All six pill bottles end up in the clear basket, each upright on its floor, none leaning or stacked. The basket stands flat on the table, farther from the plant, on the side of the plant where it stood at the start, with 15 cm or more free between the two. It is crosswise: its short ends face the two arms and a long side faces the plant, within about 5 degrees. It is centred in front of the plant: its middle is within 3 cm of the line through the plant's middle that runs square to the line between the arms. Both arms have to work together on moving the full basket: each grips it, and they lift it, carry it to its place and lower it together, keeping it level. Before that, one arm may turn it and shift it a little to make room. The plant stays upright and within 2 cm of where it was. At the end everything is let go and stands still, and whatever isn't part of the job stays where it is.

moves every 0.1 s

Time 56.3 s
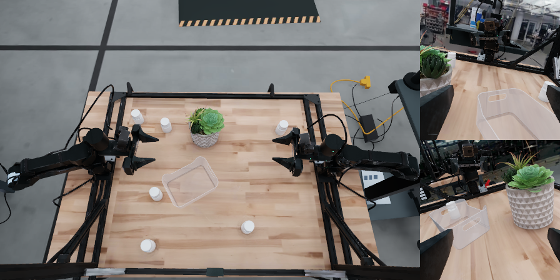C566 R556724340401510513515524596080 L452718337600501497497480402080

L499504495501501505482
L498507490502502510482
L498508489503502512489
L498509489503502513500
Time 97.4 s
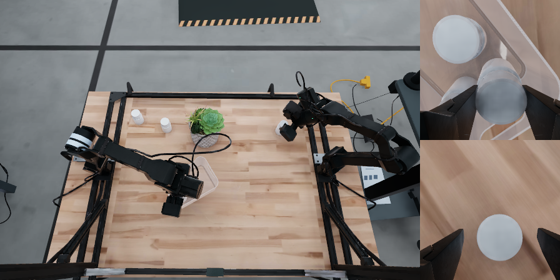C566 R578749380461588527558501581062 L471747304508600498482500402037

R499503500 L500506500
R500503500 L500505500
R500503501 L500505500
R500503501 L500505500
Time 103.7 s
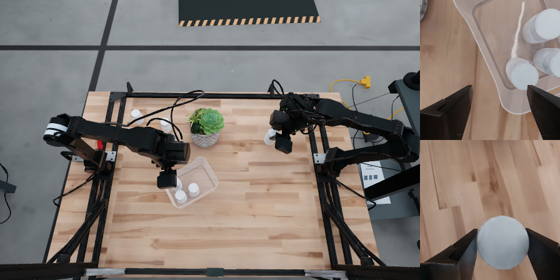C566 R557728356454588509521500598038 L465730325518598504510502400046

R489500489500495500490 L497498512501497499500
R490500489500495501490 L497498512500496499500
R493500493500496500490 L497499508
R492500494500496500490 L497500508501498499500
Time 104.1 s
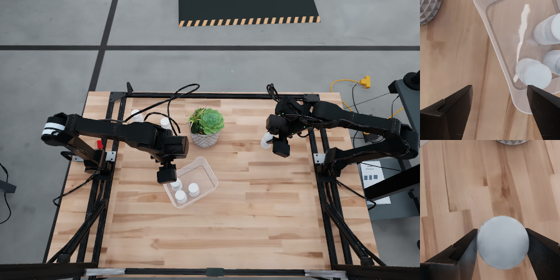C566 R554728353453588507515501599038 L464730329518598505514502401046

R489499492500495500490 L497500510501497498500
R488499490500495500490 L497499512500496498500
R488499490500495500490 L497499512500496499500
R488500490500495500490 L497499512500496499500
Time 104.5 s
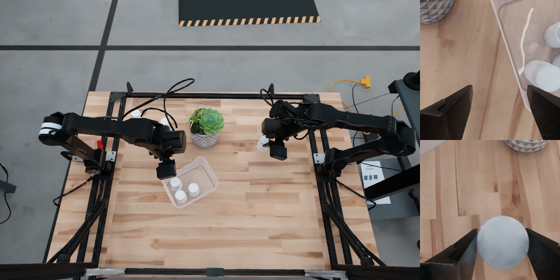C566 R549728349453588503508500600038 L463730334520598506519503402046

R488500490500495500490 L496500512501496498500
R488499490500495501490 L496500512501497498500
R492500494500496500490 L498500508
R492499495500496500490 L498500508500498499500
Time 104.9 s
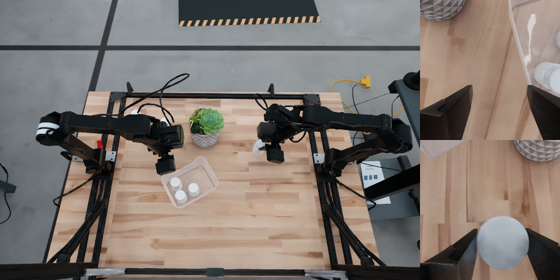C566 R546728346452588501502501600038 L462730337521597508523503403046

R490499493500495500490 L498500510500496499500
R487499491500494500490 L497501513500496499500
R487500491500495501490 L497501512501496498500
R487499491500495501490 L497501512501496498500
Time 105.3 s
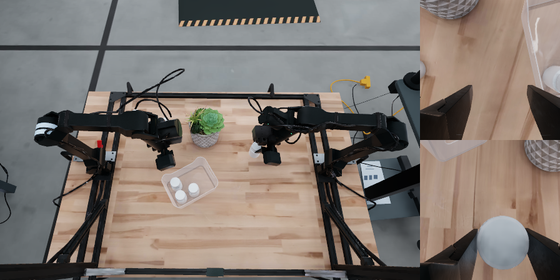C566 R541728342453588497495501600038 L460731342523597509528503404046

R487499491500494500490 L497500512501496499500
R487499491500494500490 L496500513500496499500
R492500494500496500490 L498501508
R492500494500497500490 L498501507500498499500
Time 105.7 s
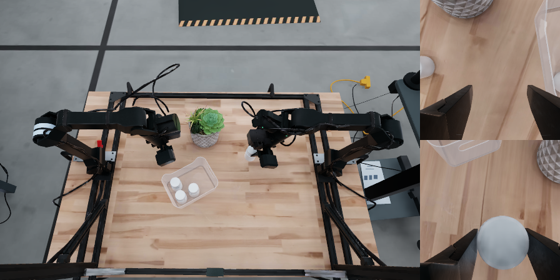C566 R537728339453588494489501599038 L459731346524597511532503405046

R489499494500496500490 L497501509501497499500
R487499492500495500490 L496501512501497498500
R486499492500495501490 L497502512500497498500
R487499492500495501490 L497501512500496499500
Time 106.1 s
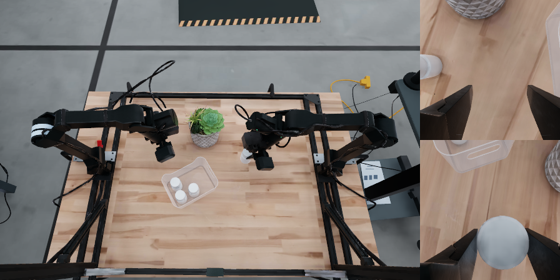C566 R533728337453588491484501599038 L458731350525596512536503407046

R487499492500494500490 L497501512500496499500
R487500492500494500490 L497501512501496498500
R490500494500496500490 L498501508
R490499494500496500490 L498502508500498499500
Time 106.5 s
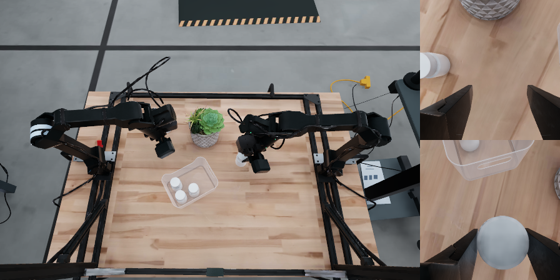C566 R527728333454588488476501597038 L457732354526596514541502409046

R488499494500496500490 L497502510500498499500
R487499492501495500490 L496502512500497499500
R487499492500495500490 L497501511501496499500
R487499492500495501490 L497502511501496499500
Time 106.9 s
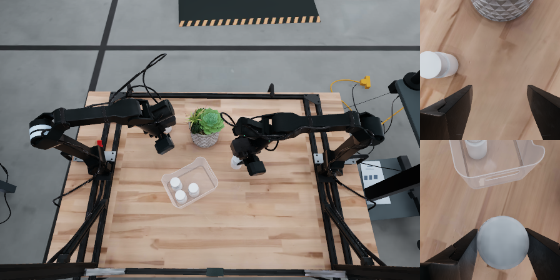C566 R523728331455588486470501596038 L456733358526595515544502410046

R487500493500495501490 L497502512500497499500
R486500493500495500490 L497502512500497499500
R490499495500496500490 L498501509
R490499495500496500490 L498502508501498499500
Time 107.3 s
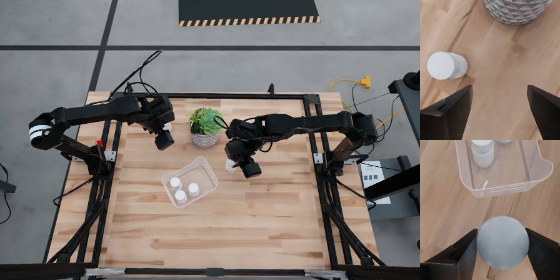C566 R518728328456588482464501593038 L455734363527595517548502412046

R489500494500496500490 L497502510501497498500
R487499492500495500490 L496502511500496498500
R487499493500495500490 L496502511500497499500
R486499493500495500490 L497502511500497499500
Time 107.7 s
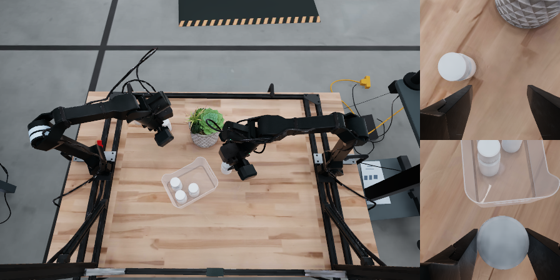C566 R513728325457588480458501591038 L453735367528594519552501415046

R486499493500495501490 L497502511501497499500
R486499493500495501490 L497503511501497499500
R491500495500497500490 L498502508
R490500495500497500490 L498502508500498499500
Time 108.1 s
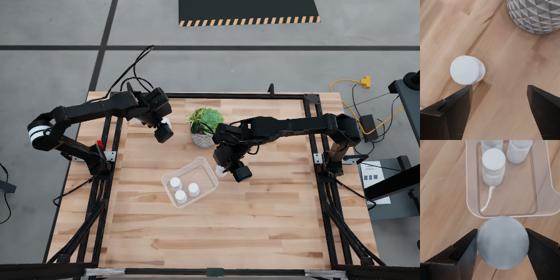C566 R508728323458588477453501589038 L452735371529594520555501417046

R488499494500496500490 L497502509
R487499493500496500490 L497503510500497499500
R489499494500496500490 L498502509
R489500495500497500490 L498502508500498500500
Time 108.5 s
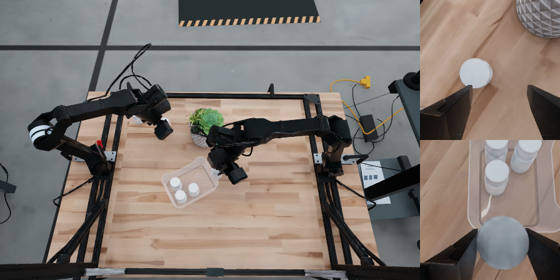C566 R504728321459588476450501586038 L452736374529593521557501418046

R490499496500497500490 L498502507500498500500
R491500495 L498501507
R492499496500497500490 L498501506501498499500
R492500496 L498501505
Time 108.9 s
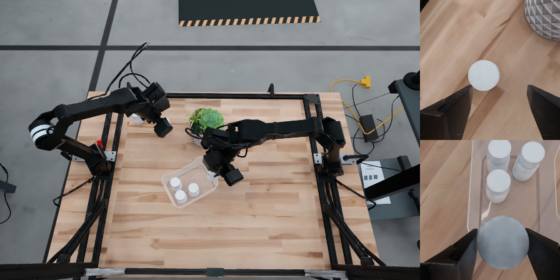C566 R500728319461588474446501584038 L451737377529593522559500420046

R495500498 L499501503
R496500498500499501490 L500501503
R495500498 L499501504500499499500
R494499498500498500490 L499501504
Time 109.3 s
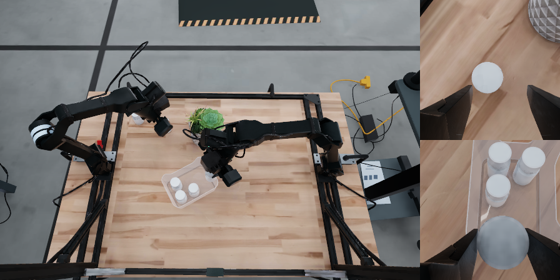C566 R498728318460588473445501583038 L450738378530593523561500421046

R494500498 L499501504
R495499498 L499501504
R496499497500498500490 L499500503500499500500
R496499498 L499500503
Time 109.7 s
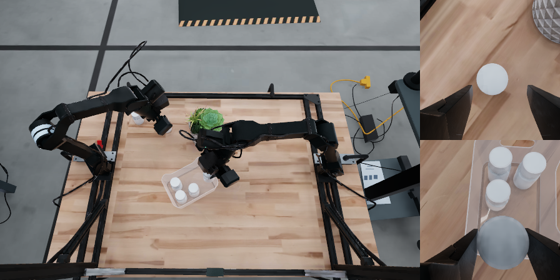C566 R497728317461588472443501582038 L450738379530593523561500421046

R495500497 L499501504
R495500498500499501490 L499501504
R495500498500498500490 L499501504501499500500
R495500498 L499501504
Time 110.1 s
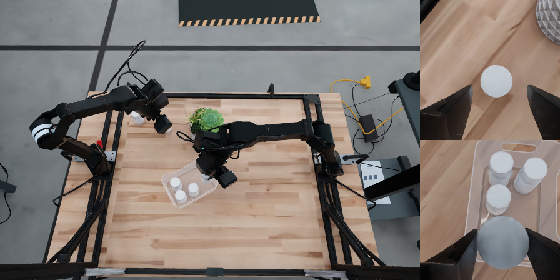C566 R495728316462588472442501581038 L450738381530593523562500421046

R496500498 L499501504500499499500
R497500498500499500490 L499501503
R498500499
hold
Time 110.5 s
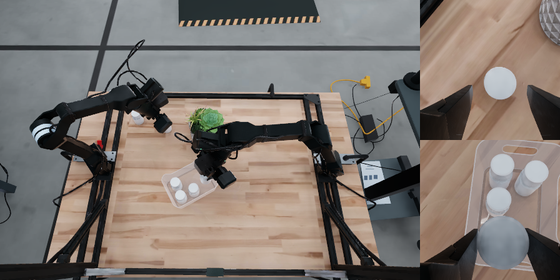C566 R494728316462588472441501581038 L449739382530592523563499422046

hold
hold
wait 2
R500505500 L500503500500499500516
R499512500 L501507500500500501516
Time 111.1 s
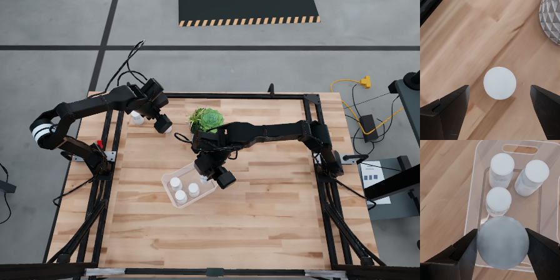C566 R494730316462588471441501581038 L449739382530592523563499422056

R500515499 L501509500500500501510
R500515500 L502509500
R500515500 L501509500
R499514500 L501509501
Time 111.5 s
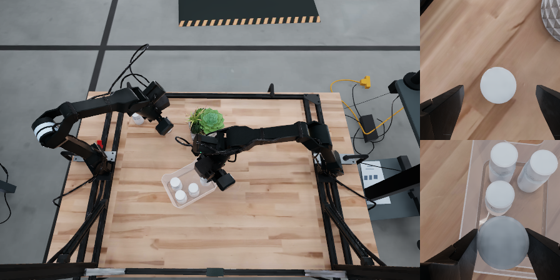C566 R494736316462588471441501581038 L450743382530593523562499422062

R499514500 L501508501
R500514500 L501508501
R500514500 L501507500
R500512500 L501506500
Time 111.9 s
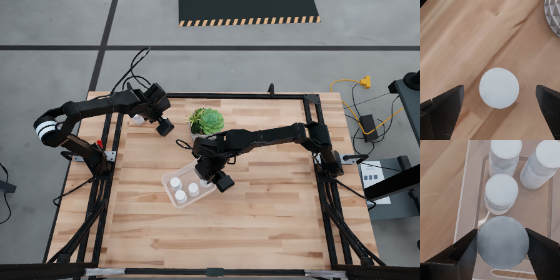C566 R494741316462588471441501581038 L450746382530593523563499422062

R500510499 L501505501
R500510499 L501506501
R500509500 L500505501
R500508500 L500504500
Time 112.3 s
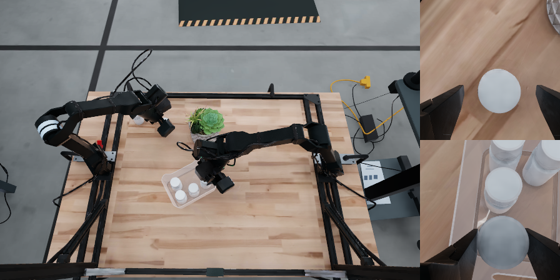C566 R494744316462588471441501581038 L451748382530593523563499422062

R499505500 L500503500
R500504500 L500503500
R500505500 L500503501
R500506500 L500504501
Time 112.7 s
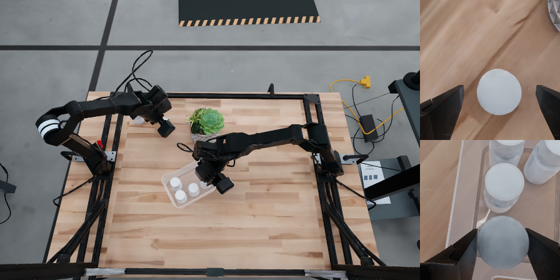C566 R494746316462588471441501581038 L451749382530593523563499422062

R500505500 L500503500
R500505500 L500503500
R500506500 L500503500
R500505500 L501503500
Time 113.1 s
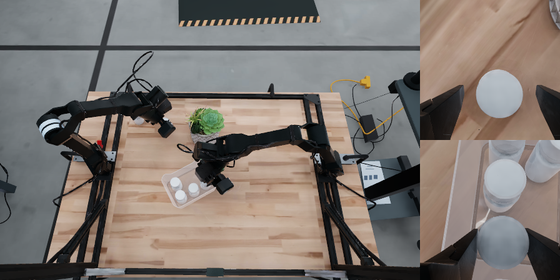C566 R494748316462588471441501581038 L451750382530593523563499422062

R500505499 L500504500
R500505499 L500503501
R500505500 L500504500
R501506501 L500503500
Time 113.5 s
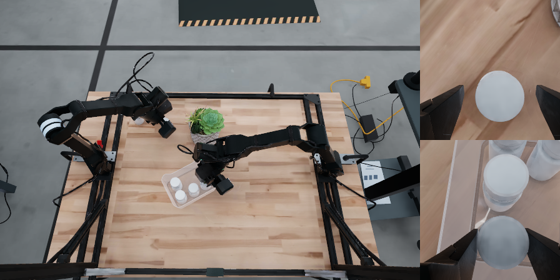C566 R494750316462588471441501581038 L451751382530593523563500422062

R501506500 L500503501
R500504500 L500503501
hold
hold
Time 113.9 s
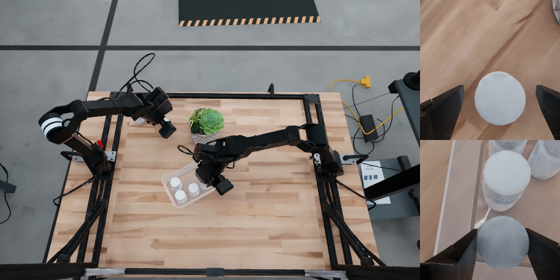C566 R494751316462588471441501581038 L451752383530593523563500422062

hold
hold
R500501500500500500514 L499500500500500500465
R500501500500500500510 L499500500500500500465
R501501499500500500507 L500500499500500500477
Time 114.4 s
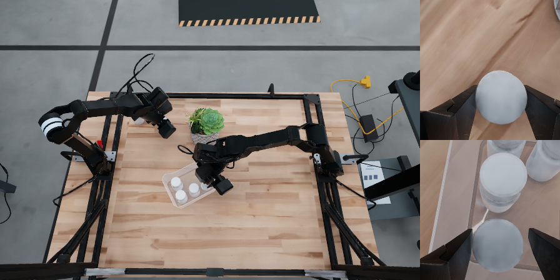C566 R494751316462588471441500581047 L451752383529593523563499422037

L501499499500500500491
L500499500500500500491
L500499500500500500491
R502495501
R503489501
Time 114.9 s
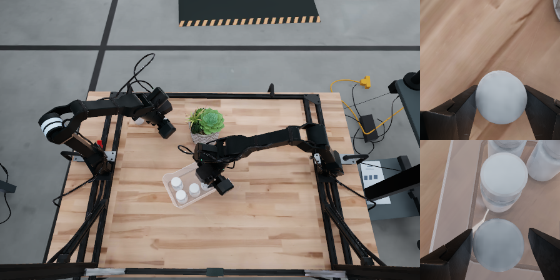C566 R494751316462588471441501581047 L451752382529593523563500422037

R504485502
R503483502500501501500
R503486501
R505489503499505499500
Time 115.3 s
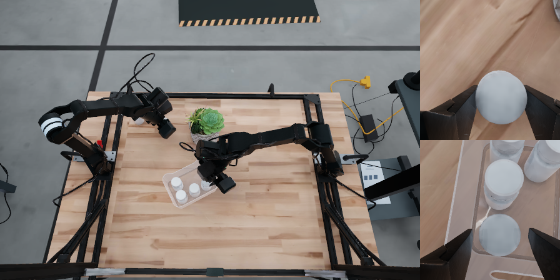C566 R496746316462588472442501581047 L451752382529593523563500422037

R508489504498509499500
R510488505498511498500
R506491504499508499500
R505494503499506499500 L500494500
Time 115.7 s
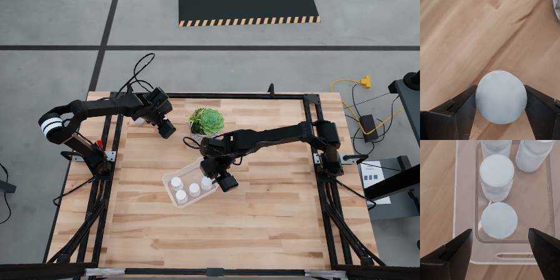C566 R499742318461589475452504588047 L451752382529593523563500422037

R505495503499506499500 L500488500
R506495503499506499500 L500485500
R506495504499507499500 L500485500
R506495503499507499500 L500485500
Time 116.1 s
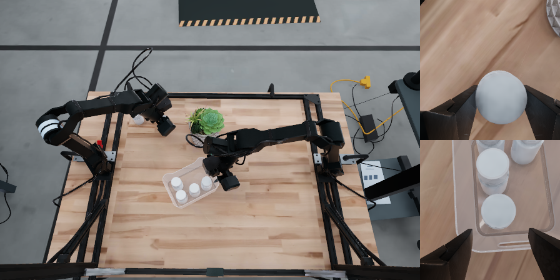C566 R501741319461589477460506591047 L451746383529593523563500422037

R504495502500505500500 L500490500
R503497502500504500500 L501490498
R504497502499504499500 L502488496
R504497502499505499500 L503485495
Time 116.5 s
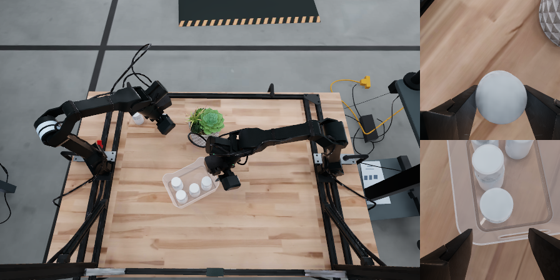C566 R503740320460589479466507594047 L452742382529593523563499422037

R504497502499505499500 L503486496500501500490
R504497503499505500500 L503486496
R504496502499505500500 L503486496
R504496502499505499500 L503486495500501500490
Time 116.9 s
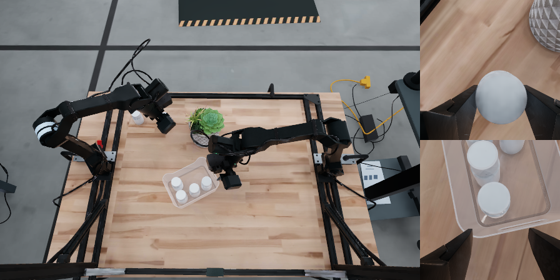C566 R505739320460590481473509596047 L453736380529593522562499421037

R502497502500504500500 L502491497
R503498502500503500500 L503494495
R504497503500504500500 L506494491
R504496502499505500500 L508494488500501500490
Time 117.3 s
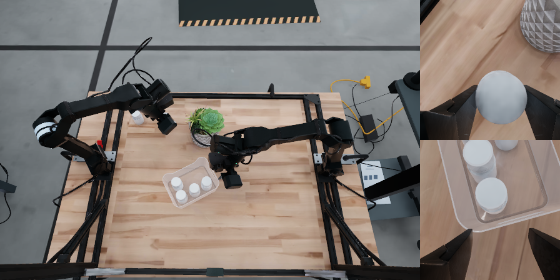C566 R506738321460590482477509597047 L455733378530593522561499421037

R504497502499505499500 L508494489
R504498502499505499500 L507494489500502500490
R504497502499504500500 L507493489
R504496503499504500500 L508494489
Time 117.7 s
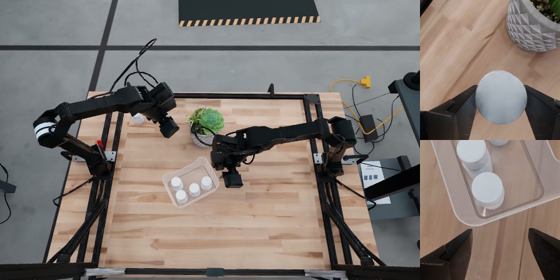C566 R508738322460590484484510598047 L458731373530593522559500419037

R503498502500504499500 L507495491
R503497502500505499500 L506497490500501500490
R504497502499505500500 L507498490
R504497503499504500500 L508498489500501500490
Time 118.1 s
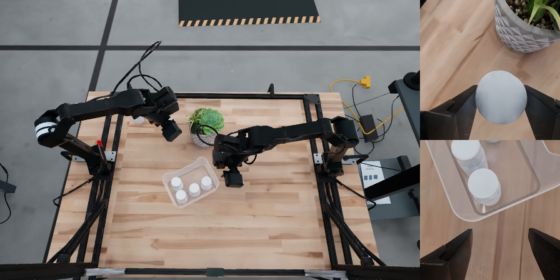C566 R510737323460591486490511599047 L461729369530593522558500419037

R504498503499504500500 L509499488
R504497502500505499500 L509499488500502500490
R504497502500505499500 L508498488
R504497502499505500500 L508498489
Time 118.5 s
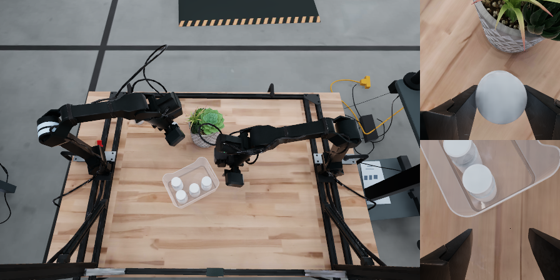C566 R512737324461591488497512599047 L465728364531593521556500417037

R503498502499504500500 L507499490500501500490
R503498502499504500500 L507500490
R504497502499504500500 L508499489500501500490
R505498502499505499500 L509500488
